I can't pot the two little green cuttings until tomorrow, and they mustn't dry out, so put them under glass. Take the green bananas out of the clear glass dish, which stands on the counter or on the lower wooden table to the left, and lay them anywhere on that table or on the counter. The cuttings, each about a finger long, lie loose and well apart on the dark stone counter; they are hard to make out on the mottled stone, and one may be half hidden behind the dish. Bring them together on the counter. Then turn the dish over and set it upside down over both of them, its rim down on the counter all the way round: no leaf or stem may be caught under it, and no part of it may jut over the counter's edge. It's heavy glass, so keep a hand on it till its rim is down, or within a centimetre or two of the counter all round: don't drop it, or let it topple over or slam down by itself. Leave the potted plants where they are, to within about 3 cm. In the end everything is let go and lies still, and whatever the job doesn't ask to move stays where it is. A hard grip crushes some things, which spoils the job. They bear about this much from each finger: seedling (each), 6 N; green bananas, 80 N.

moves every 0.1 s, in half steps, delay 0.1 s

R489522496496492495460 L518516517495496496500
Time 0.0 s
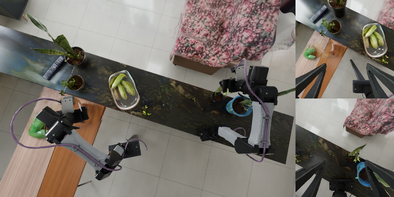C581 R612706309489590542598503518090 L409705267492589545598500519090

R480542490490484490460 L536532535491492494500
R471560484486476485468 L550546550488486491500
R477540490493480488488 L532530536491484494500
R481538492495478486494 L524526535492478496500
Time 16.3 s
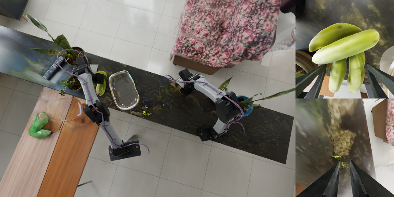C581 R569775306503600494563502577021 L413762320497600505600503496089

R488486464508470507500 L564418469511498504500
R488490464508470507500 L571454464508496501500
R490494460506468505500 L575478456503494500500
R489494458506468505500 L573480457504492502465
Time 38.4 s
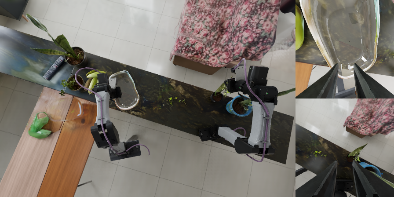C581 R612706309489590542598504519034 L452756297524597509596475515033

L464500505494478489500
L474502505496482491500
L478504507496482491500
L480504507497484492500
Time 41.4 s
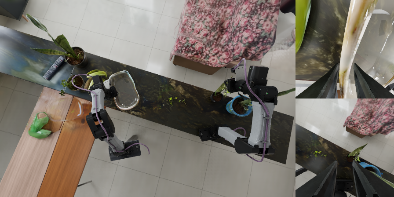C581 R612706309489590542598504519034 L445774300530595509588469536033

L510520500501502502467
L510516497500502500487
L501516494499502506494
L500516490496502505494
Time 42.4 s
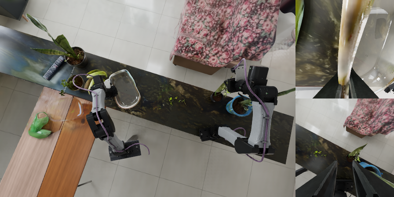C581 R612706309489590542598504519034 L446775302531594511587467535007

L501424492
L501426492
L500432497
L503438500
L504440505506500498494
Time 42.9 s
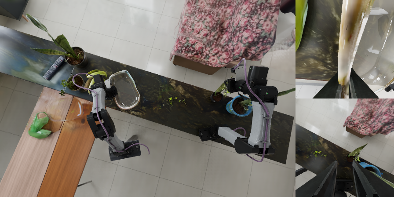C581 R612706309489590542598504519034 L446774300529596507589471536007

L504442505506500498494
L504442505506500498494
L506446508509500496494
L506452515512500496494
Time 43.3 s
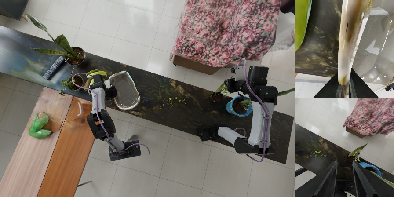C581 R612706309489590542598504519034 L445772298527596504589473537007

L505462524514500495494
L506478525514500495494
L509492518510500493494
L510502510507500492494
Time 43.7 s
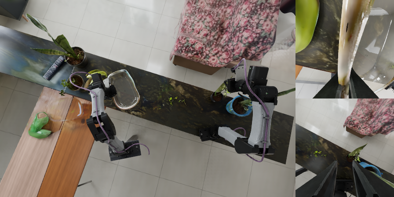C581 R612706309489590542598504519034 L445766300527596507589473536007

L506504508505500494494
L505504506
L504506502
L503506500
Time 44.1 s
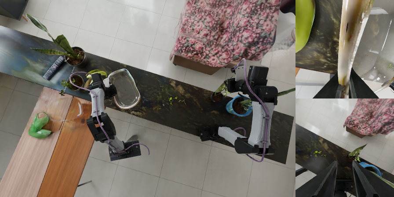C581 R612706309489590542598504519034 L446766301529595509588470536007

L502506496
L501506494
L501506494
L501504494
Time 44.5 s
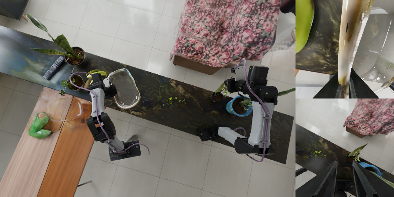C581 R612706309489590542598504519034 L447766301530595509588469535007

L500504497
L500502497
hold
L517482500512512499494
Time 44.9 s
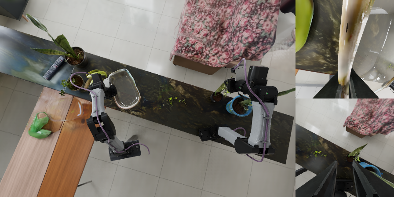C581 R612706309489590542598504519034 L447766301530595509588469535007

L534464502524522495494
L557448502534530495494
L576436508542534493494
L569446515538530494494
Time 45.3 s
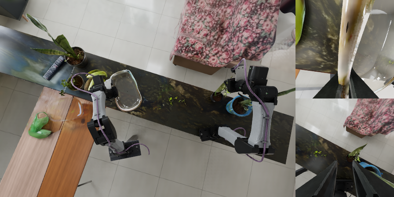C581 R612706309489590542598504519034 L451763299532594513590466526007

L572452519539526496494
L570460523540524497494
L566464521539520498494
L572458526542520499494
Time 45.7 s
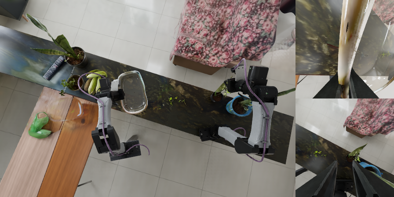C581 R612706309489590542598504519034 L463757297536590522592461508007

L577452532546520501494
L572452536546518501494
L574450539547516502494
L574448542550514503494
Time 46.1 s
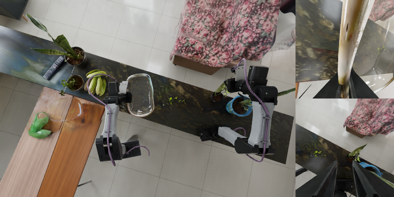C581 R612706309489590542598504519034 L477753295539587531592463488007

L566450545550510503494
L568446547552508506494
L567442555554506509494
L555444559554502509494
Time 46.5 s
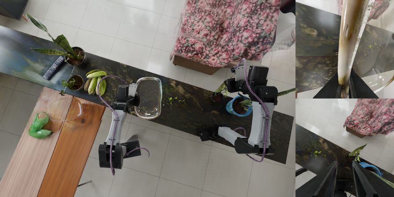C581 R612706309489590542598504519034 L490750293543582537590466471007

L560438563558502511494
L561432564561500511494
L551432567560496510494
L557424569563498510494
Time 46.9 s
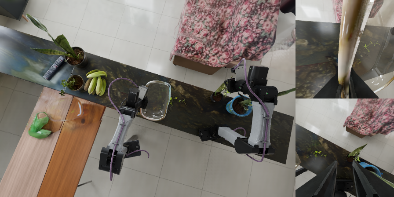C581 R612706309489590542598504519034 L500749292543580543588475459007

L563416573568498511494
L551416577566494508494
L558408577572496509494
L564402575574498509494
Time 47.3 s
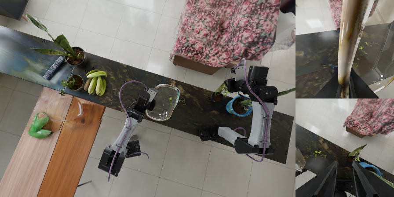C581 R612706309489590542598504519034 L512747292542576549584489446007

L549404578570494507494
L558400577573496507494
L566396578576496508494
L549402581570490503494
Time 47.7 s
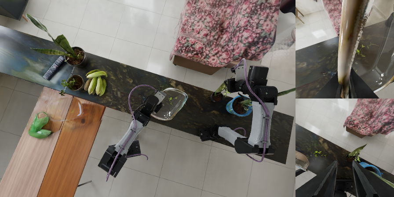C581 R612706309489590542598504519034 L520744291541572556578504438007

L559398581572492503494
L567390582576492505494
L551390584570486500494
L563378583574490499494
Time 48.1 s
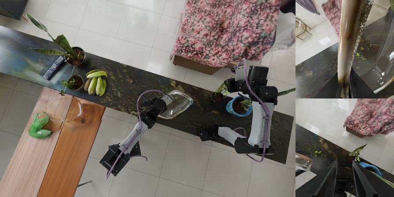C581 R612706309489590542598504519034 L528744291539568562570523432007

L544372585566484488494
L533370588561480481494
L521374587554476475494
L519380581550476473494
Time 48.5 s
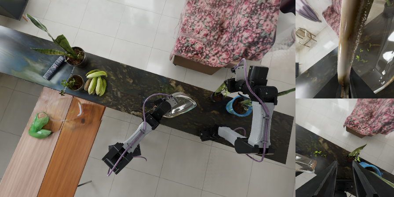C581 R612706309489590542598504519034 L533743292539564566562534430007

L541374577560482483494
L542376576558482481494
L556370571567488489494
L564370562572492493494
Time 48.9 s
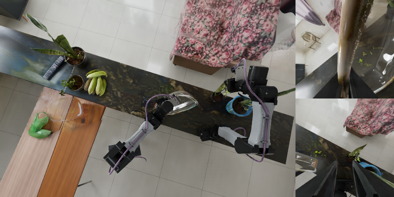C581 R612706309489590542598504519034 L537740294539559571559543432007

L569372561578494501494
L570374560582494503494
L560374560582492503494
L555370559584490502494
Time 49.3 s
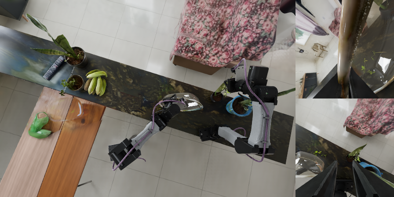C581 R612706309489590542598504519034 L548739295541550576542563435007

L535370559573484490494
L531370557574482489494
L530372553576484491494
L533382550581484494494
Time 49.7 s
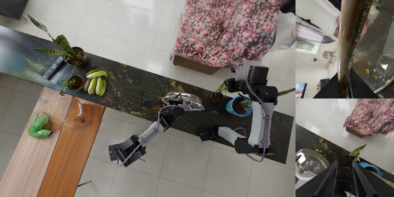C581 R612706309489590542598504519034 L553738296543542580529578444007

L532390546582484496494
L526404541580484497494
L516420538579482498494
L504440535577480499494
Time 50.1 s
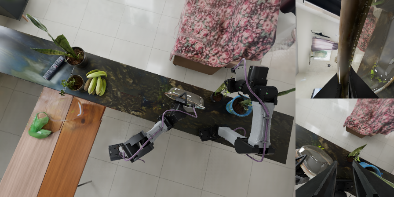C581 R612706309489590542598504519034 L562737299547524585512594467007

L496458531576478501494
L485472526571476501494
L474482522563476500494
L469488518553474497494
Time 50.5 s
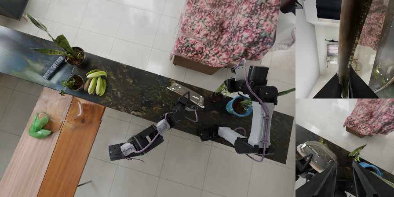C581 R612706309489590542598504519034 L567740300549504587500600496007

L466490515538476491494
L464492515526476485494
L462496513518476487494
L462502513513476488494
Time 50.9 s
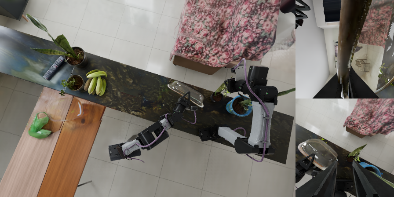C581 R612706309489590542598504519034 L567741301549493587500600508007

L462502513509478488494
L462508513507478490494
L462514513506478491494
L462520513506478491494
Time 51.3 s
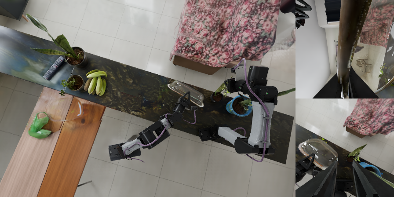C581 R612706309489590542598504519034 L567741301548491587502600509007

L462518513507478492494
L462518513505478494494
L462518513504478495494
L462518513502478496494
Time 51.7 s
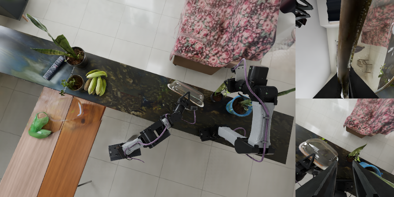C581 R612706309489590542598504519034 L567742301548489587504599511007

L462518513502478496494
L462518513502478496494
L464516512500478497494
L467514512499480498494
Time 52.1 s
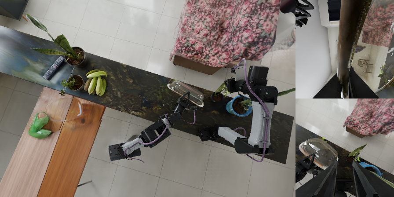C581 R612706309489590542598504519034 L566742301547486587505599513007

L471514512497484500494
L479514508497486500494
L484512505496490501494
L488512504496494501494
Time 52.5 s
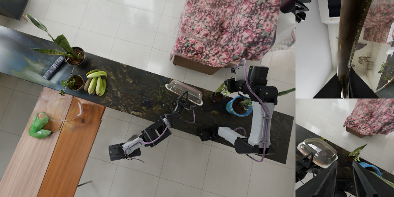C581 R612706309489590542598504519034 L564742302541485590504599515007

L494512502
L498512501
L500512500
L500512500
L500512500
L500510500
L500512500
L500510500
L500510500
L500510500
L500510500
L498508494
L497504490
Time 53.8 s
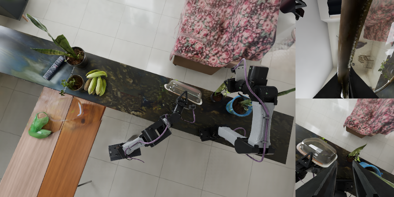C581 R612706309489590542598504519034 L563742302539485591505599515007

L495492484
L496480481
L499456478
L503432480
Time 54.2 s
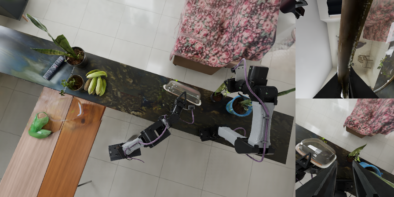C581 R612706309489590542598504519034 L560742301539487591503599512007

L491408484
L482382486506500498494
L480370487512502493494
L464374499517504490494
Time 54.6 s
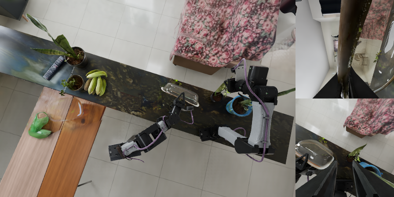C581 R612706309489590542598504519034 L557741299538498592497600503007

L446374511524504485494
L432374519528504481494
R479520506496492495522 L426374521530504480494
R457538512492482489522 L433372518533506480494
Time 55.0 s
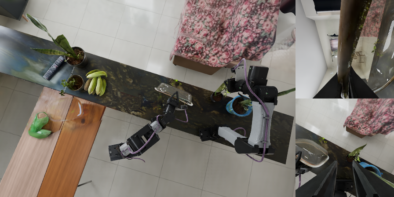C581 R612706309489590542598503519045 L543741302535506594495600496007

R442554519489476486511 L440372513533510480494
R438564524488474484500 L444372512534512482494
R442566526488476484500 L444372515535514484494
R445562527490476483500 L444370515537514482494
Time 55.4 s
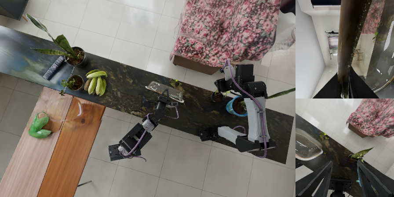C581 R603714311489593535595499532056 L530741305534508594495600493007

R442560526491474484500 L445370517540514483494
R442562526491472484500 L446370515540514483494
R442562523491472484500 L450370513541514484494
R440562523489470486500 L448372514539516486494
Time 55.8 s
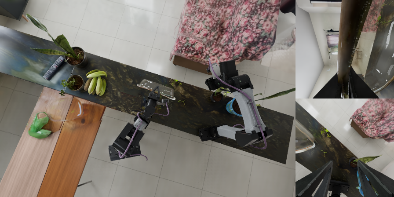C581 R593723314491596527589495545056 L516741309532510594497599490007

R438564521488468484500 L446372515540516487494
R440562523488468487500 L449374516542516489494
R438556524490466487500 L449374516543516490494
R436548528493466490500 L451376515542518493494
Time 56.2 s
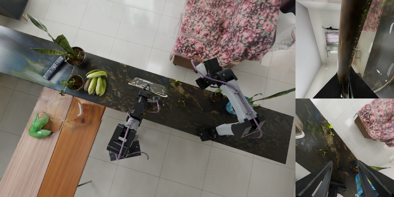C581 R583734317495598517581494559056 L502740313532511594500599488007

R435546527493466490500 L451378515544518495494
R434548525491466492500 L449378516543518498494
R434552522488464491500 L449380516544518499494
R434554519487464492500 L452380516544518502494
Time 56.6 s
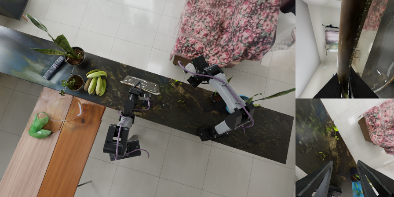C581 R573743321497599511570494571056 L488739316532511594504599487007

R435556517485464494500 L480382513544518505494
R435560514485464494500 L507382510545518506494
R437558510484466495500 L529382508545518506494
R454544499486474495500 L532382506545518506494
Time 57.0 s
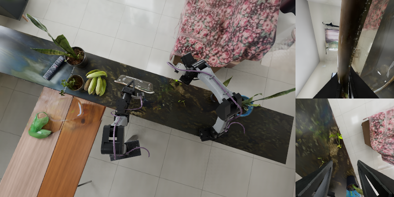C581 R563752327499600506557495582056 L479739317531511594507599486007

R468542491488480497500 L533382508545518506494
R479540486489486498500 L532384506545516506494
R479540488490490500500 L526386505545514506494
R477544492492490499500 L521386504545510506494
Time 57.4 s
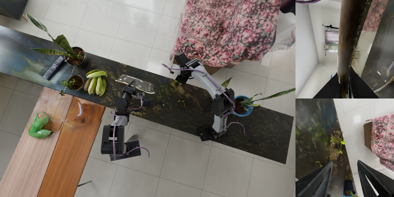C581 R559758328501600503550497586056 L481739318535512593506599485007

R477540492493492500500 L511390504545506506494
R478534491493492500500 L502398506544500505494
R481528492494492502500 L497420502537498502494
R483526490494494502500 L494442499530496503494
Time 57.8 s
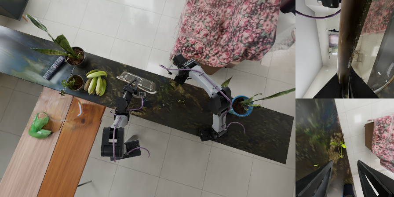C581 R557763328501600502549498587056 L484732318540505592504600493007

R483528490493494500500 L494454499523496500494
R482530489493494500500 L494460499520496500494
R485528486492494499500 L494466499517496500494
R485520486493494500500 L494472499514498499494
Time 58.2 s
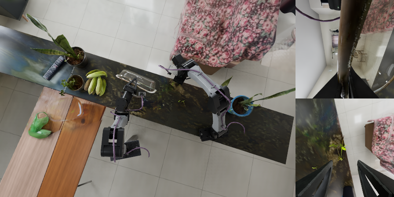C581 R556766329501600501548498588056 L484727318540498592503600500007

R488512487494494502500 L496480498509498498494
R489510488494494502500 L497490500506498498494
R490510487493494500500 L497494500
R489510486493496500500 L497496500
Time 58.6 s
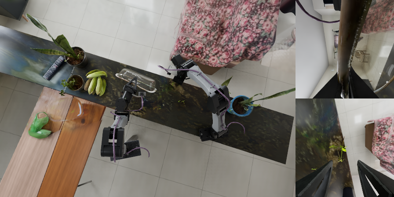C581 R556766329501600501548498588056 L484726318540495592503600504007

R492510486493496500500
R496506488494498499500
R500502493
R502500496
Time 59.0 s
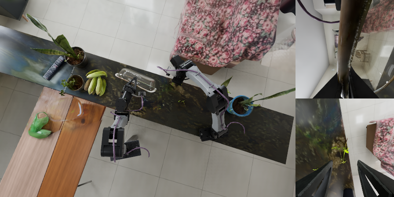C581 R554767327501600499546500589056 L483725319539495592503600505007

hold
hold
hold
hold
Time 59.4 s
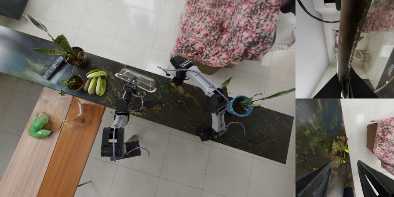C581 R555767327501600498546501589056 L483725319539495592503600504007

hold
hold
R498520497500494500495
R497536492500490500495
R497542492500488500500
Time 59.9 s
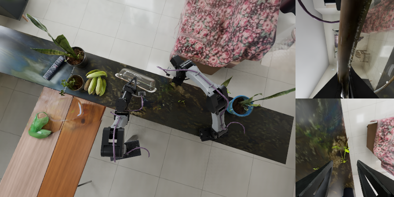C581 R554768327501600498545501589053 L483725319539495592504600504007

R500548493500492500500
R499542498 L500496500
R498536501 L500492500
R498526501 L500490500
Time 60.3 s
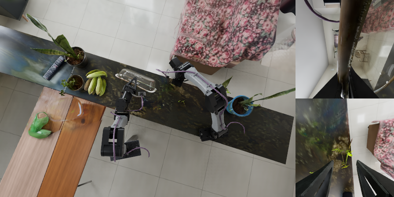C581 R554774326502600498542502591051 L483726318539496592504600503007

R498526501 L500490500
R500526500 L500490500
R502530499 L500490500
R502530496 L500490500
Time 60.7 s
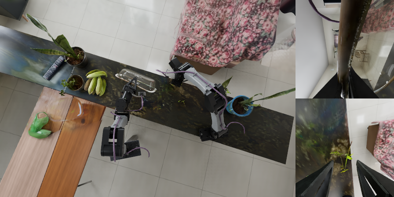C581 R554776326501600498542501591051 L483726318539496592504600503007

R502528496 L500490500
R502522496 L500490500
R502516499 L500490500
R502514496 L500490500
